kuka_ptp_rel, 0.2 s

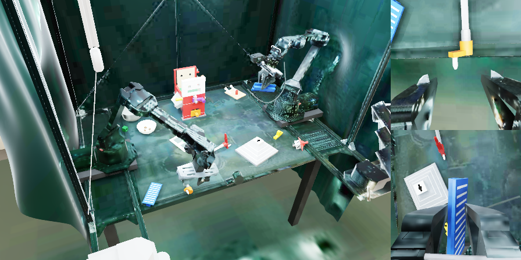R joints 20 -43 35 -7 70 31, -58 -241 276, -5 45 -89, 98 -14 -12, 18. L joints -50 30 -9 -1 86 -140, -333 212 83, 22 19 -96, -1 -98 -20, 54. Camera -1021 484 936, 73 -30 -62, -38 -93 0

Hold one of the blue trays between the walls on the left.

R: PTP_REL {A1 0.29, A2 -0.98, A3 0.15, A4 -0.46, A5 0.71, A6 0.24}
R: GRIP(0.0)
L: PTP_REL {A1 0.06, A2 0.47, A3 -0.03, A4 -0.25, A5 -0.17, A6 0.14}
L: GRIP(55.2)
